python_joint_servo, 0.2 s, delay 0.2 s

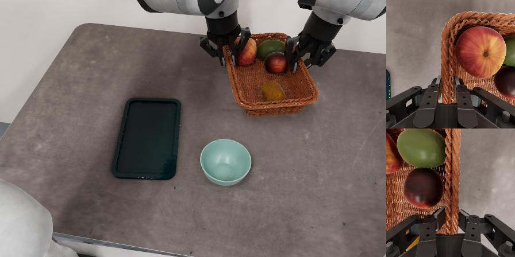R joints 3 20 8 -116 14 134 -58, 576 -163 149, -6 21 -98, 23 -95 -22, 12. L joints -15 25 -10 -112 -9 144 -75, 581 19 146, 5 -21 -98, 22 -95 21, 17. Camera -113 -1 713, 61 10 -78, 17 -99 0
right.servo_j([0.056, 0.354, 0.131, -2.031, 0.243, 2.344, -1.015])
right.gripper.move(0.012)
left.servo_j([-0.254, 0.432, -0.176, -1.962, -0.160, 2.505, -1.302])
left.gripper.move(0.017)

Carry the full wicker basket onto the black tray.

right.servo_j([0.144, 0.277, 0.174, -2.157, 0.246, 2.435, -0.870])
right.gripper.move(0.000)
left.servo_j([-0.169, 0.284, -0.184, -2.172, -0.226, 2.546, -1.153])
left.gripper.move(0.000)
